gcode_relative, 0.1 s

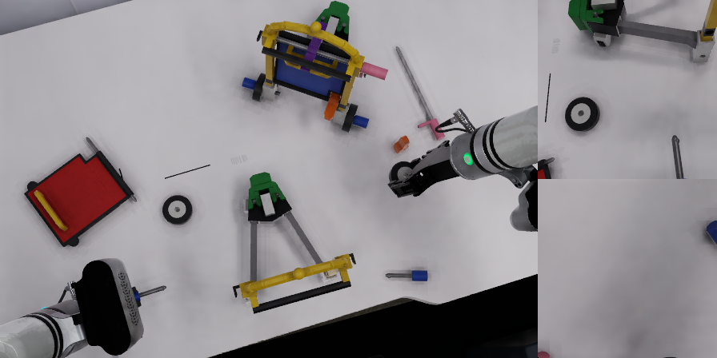R 345 -204 87, 17 29 -94, -47 86 18, 43. L 285 208 84, 21 -32 -93, -98 -6 -20, 14. Camera 163 50 978, 25 -7 -97, -27 -96 0

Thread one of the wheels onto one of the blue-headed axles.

T1 G91 G1 X3.5 Y23.3 Z19.2 A4.4 B3.4 C-7.3 S0.0
T2 G91 G1 X-0.3 Y-10.0 Z12.7 A1.1 B-2.4 C-0.7 S0.0
